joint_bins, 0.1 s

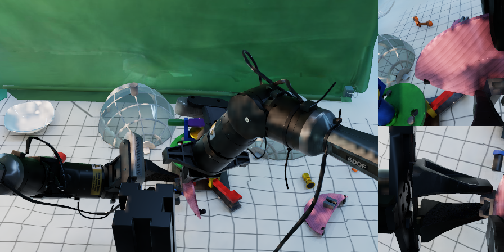R joints 45 87 -73 8 50 25, 263 -7 198, 27 42 -87, 32 -89 -33, 3. L joints -21 90 -36 73 -50 -17, 275 24 152, 30 -89 -35, -91 -15 -39, 21. Camera -228 -36 718, 76 5 -64, 6 -100 0

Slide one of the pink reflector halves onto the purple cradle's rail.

128 128 128 129 128 126 0 128 128 128 128 128 128 87
